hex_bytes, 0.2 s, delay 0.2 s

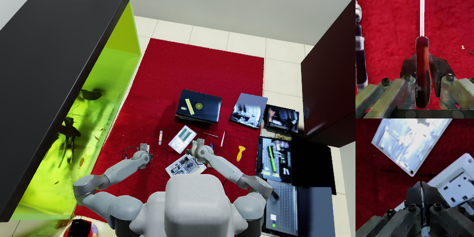R 82 1466 439, -36 89 28, 93 37 -1, 4. L -196 1495 419, 2 95 32, 100 -2 -1, 15. Camera 1538, 1 90 44, 100 -1 0

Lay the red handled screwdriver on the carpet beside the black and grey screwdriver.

7F77F78078057FC80CFFF7F37E982F800800800FFF
